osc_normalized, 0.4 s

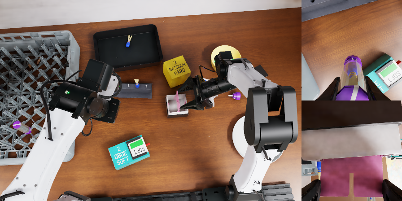R 339 -115 83, -5 83 -55, -100 -2 7, 65. L 277 131 207, 25 -8 -97, -34 -94 -1, 26. Camera 21 11 915, 36 -2 -93, -8 -100 -1

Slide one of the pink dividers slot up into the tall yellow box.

[-0.022, 0.001, -0.058, 0.007, -0.101, 0.006, -0.24, 0.000, 0.000, 0.000, 0.000, 0.000, 0.000, 1.00]
